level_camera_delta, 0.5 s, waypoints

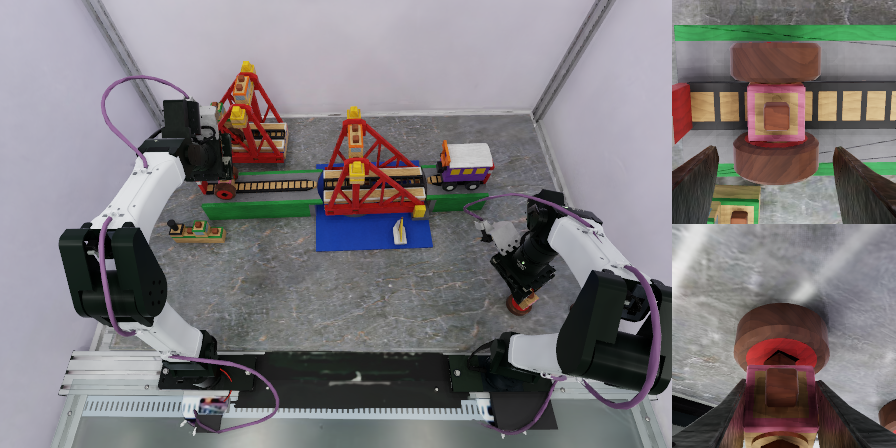R 381 799 267, -1 100 -4, 86 3 52, 31. L -301 700 537, 0 79 62, 100 -1 1, 55. Camera 850, -3 87 49, 100 3 0

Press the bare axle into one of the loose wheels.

R500498501501487499486 L500500500500500500501
